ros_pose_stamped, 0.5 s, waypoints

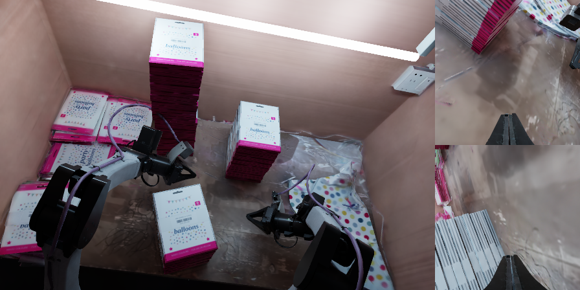R 310 -217 71, 26 78 -57, -19 -54 -82, 0. L 412 -15 100, 10 -88 -46, -77 -36 52, 0. Camera 9 -8 893, 55 -8 -83, 8 -98 15
right_pose: {position: {x: 0.3095, y: -0.2171, z: 0.0711}, orientation: {x: -0.874, y: 0.148, z: -0.071, w: 0.457}}
right_gripper: {position: 0.0000}
left_pose: {position: {x: 0.4116, y: -0.0155, z: 0.1001}, orientation: {x: 0.782, y: -0.344, z: 0.261, w: 0.449}}
left_gripper: {position: 0.0000}

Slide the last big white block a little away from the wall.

right_pose: {position: {x: 0.3986, y: -0.2809, z: 0.0799}, orientation: {x: -0.870, y: 0.144, z: -0.175, w: 0.437}}
left_pose: {position: {x: 0.4395, y: -0.0444, z: 0.1162}, orientation: {x: 0.767, y: -0.405, z: 0.338, w: 0.364}}
